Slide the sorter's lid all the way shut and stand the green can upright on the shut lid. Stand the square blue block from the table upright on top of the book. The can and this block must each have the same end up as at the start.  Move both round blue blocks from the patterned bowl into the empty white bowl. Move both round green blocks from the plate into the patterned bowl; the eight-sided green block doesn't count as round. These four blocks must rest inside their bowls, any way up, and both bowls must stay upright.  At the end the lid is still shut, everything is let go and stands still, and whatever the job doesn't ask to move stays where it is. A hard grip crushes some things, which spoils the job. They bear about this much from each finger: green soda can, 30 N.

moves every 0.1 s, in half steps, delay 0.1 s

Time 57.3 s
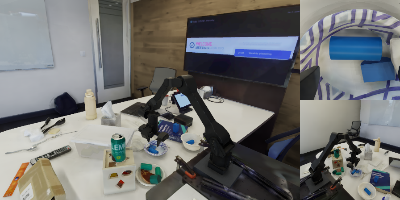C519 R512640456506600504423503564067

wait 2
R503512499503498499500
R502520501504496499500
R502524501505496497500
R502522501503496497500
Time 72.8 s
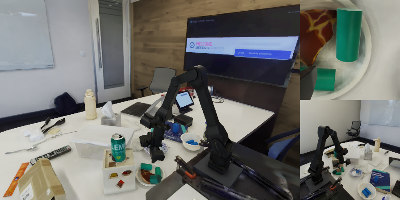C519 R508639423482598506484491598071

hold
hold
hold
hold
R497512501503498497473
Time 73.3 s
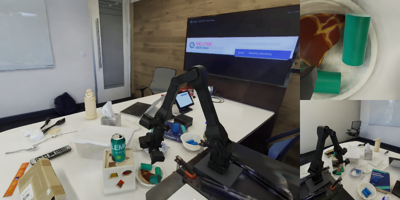C519 R508639422481598506482491598071

R498522499506496496473
R497524501508496496486
R496522501508496496507
R497520501506498496500
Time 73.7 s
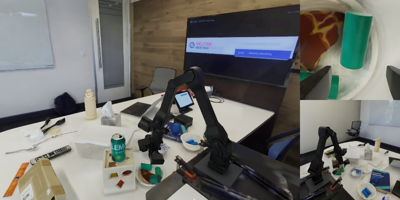C519 R508642422484598509480488597045

R497518501
R495516503
R497516503
R497514503
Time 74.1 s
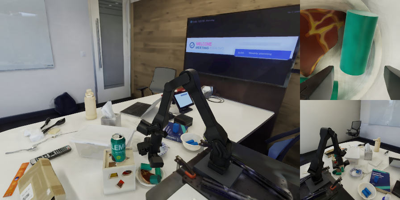C519 R507646422485598511478486597042

R499514502
R497510501503500499500
R499508502
R497508501
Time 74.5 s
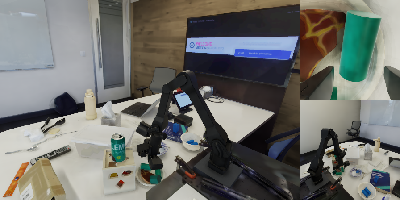C519 R507648422486598511478486597042

R499510502
R497508501
R497508501
R497508501
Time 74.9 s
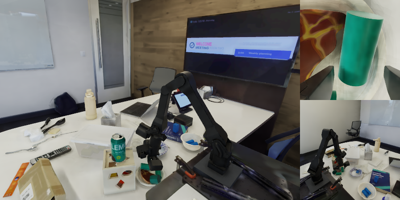C519 R507650422486598512478485596042

R499510502
R499510502
R497508503
R497508503
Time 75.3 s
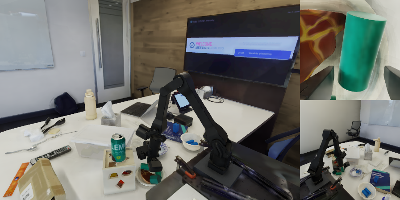C519 R506652423486598512478485596042

R497508501
R497504501
hold
hold
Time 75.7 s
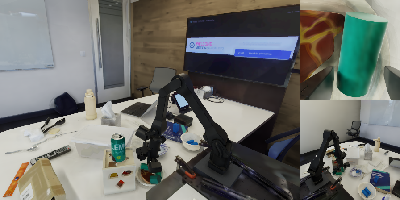C519 R506653423486598512478485596042

hold
hold
R499500502500500500460
R500500500499500502460
R500500500500500500473
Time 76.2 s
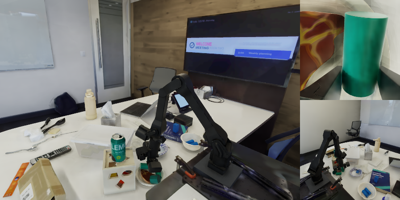C519 R506653423486598512478485596027

R503500499500500500476
R499500502500500500476
R500500500500498500476
R500486500
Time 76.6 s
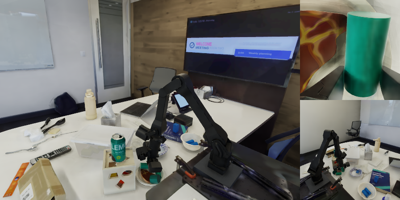C519 R506653423486598512478485597025

R500476500
R500470500
R500470500
R503482499
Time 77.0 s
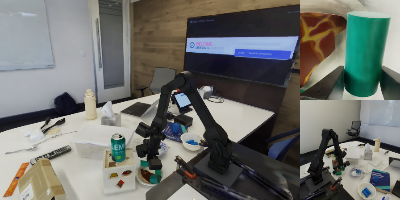C519 R506649423485598512478485596025

R500480500
R500474500
R501470498
R503472499
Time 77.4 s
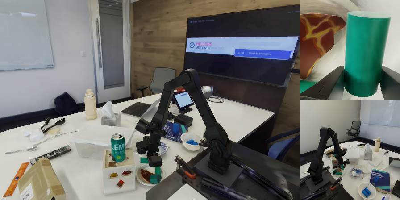C519 R506644423485598512478485596025

R500480500
R500492500
hold
hold
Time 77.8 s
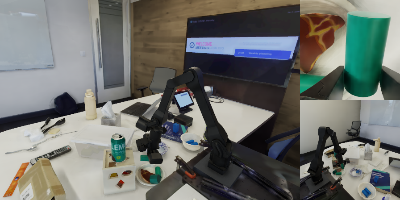C519 R506641423486598512478485596025

hold
R499500504496504501490
R498502518490514499490
R497506535480528498490
R498506552472540497490
R504504565465550499490
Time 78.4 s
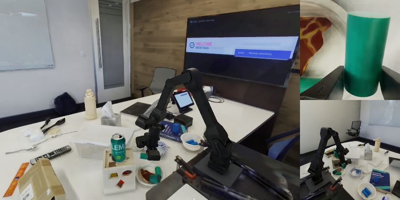C519 R505642428488599505491494599025

R508502572462556500490
R515498576460558499490
R522494575458558499490
R525490570460556499490
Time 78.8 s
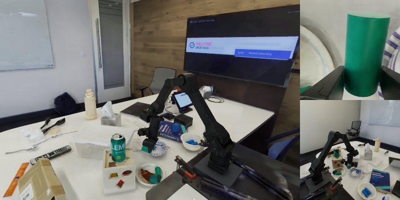C519 R507642442486598483530520593025

R527490559466550501490
R523492544474538502490
R515494526485524501490
R505496510494510500490
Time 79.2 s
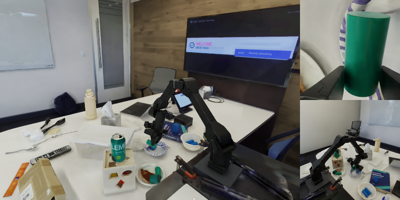C519 R512640453479593469557538573025

hold
hold
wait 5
R500506500506496494490
R503510505513494487490
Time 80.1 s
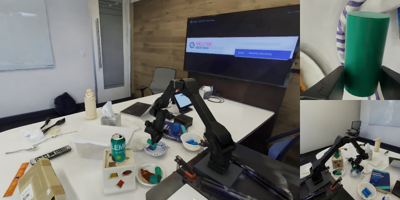C519 R512640454478592468558539572025

R505512504516492482490
R508512509520492479490
R506510508519492481490
R506512506519492481490
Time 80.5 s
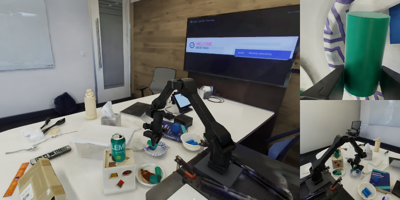C519 R513642455492597478557523579025

R505512504513494487490
R504512501506496494490
R502512501
R502512501
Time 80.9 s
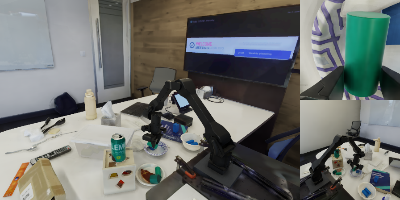C519 R514644456499599485555513582025

R502512501
R500512500
R500512500
R499510502
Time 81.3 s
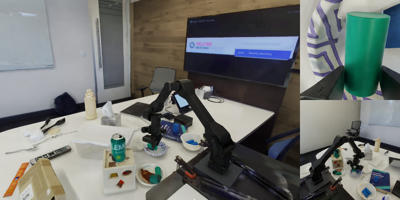C519 R514647455500599485555513582025

R502506501
R502506501
R502508501
R500508500
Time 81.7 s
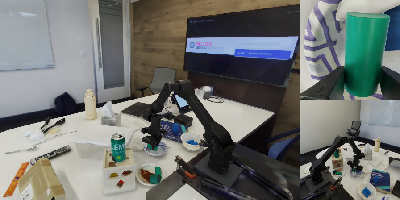C519 R514648456499599485555513582025

R500508500
R503510499
R502508501
R500508500
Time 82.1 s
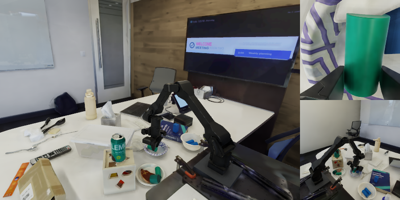C519 R514650456499599485555513582025

R502508501
R500506500
R502508501
R502510501
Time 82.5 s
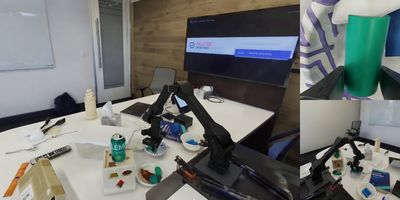C519 R514651456499599485555513582025

R503508499
hold
hold
hold
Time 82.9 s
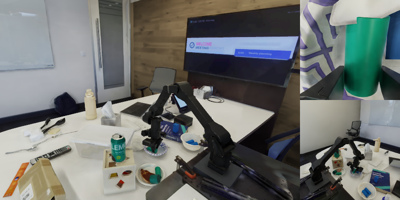C519 R514652455500599485555513582025

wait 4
R497500501500500500518
R500500500500500500518
R500500500500500500517
hold
hold
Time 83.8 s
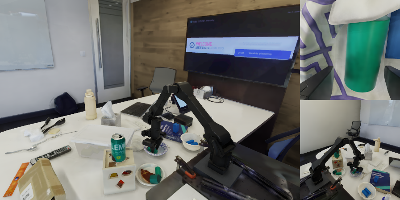C519 R514652455500599485555513582042

hold
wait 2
R500488500
R500476500
R501470498
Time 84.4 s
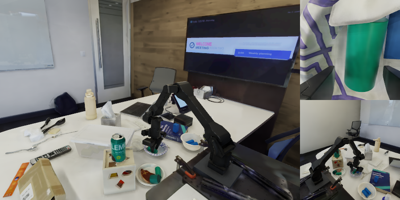C519 R514651456499599486555512582041

R503470499
R501472498
R500470500
R501470498
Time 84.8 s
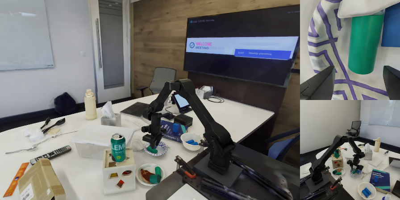C519 R514645456499599485555513582041

R500476500
R500488500
hold
hold
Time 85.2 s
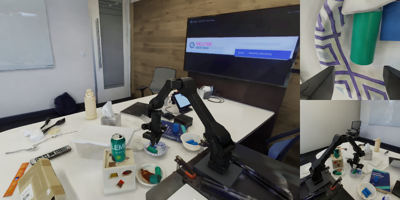C519 R514641456500599485555513582041

hold
R499500497500502500500
R499500491501506498500
R497500482499512496500
R496500475497520495500
R494500466496526494500
